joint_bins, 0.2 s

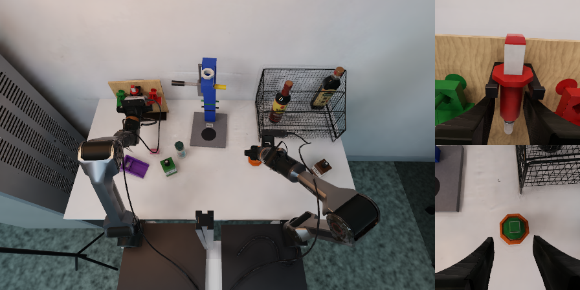R joints 31 78 -40 -31 34 58, 286 -185 136, 50 0 -87, -4 -100 -2, 45. L joints 4 117 -54 2 -50 -5, 532 328 163, 99 6 -14, 7 -100 1, 31. Camera -110 0 965, 46 -2 -89, 0 -100 2

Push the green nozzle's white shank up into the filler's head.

126 131 127 123 124 127 117 128 128 128 128 128 128 78
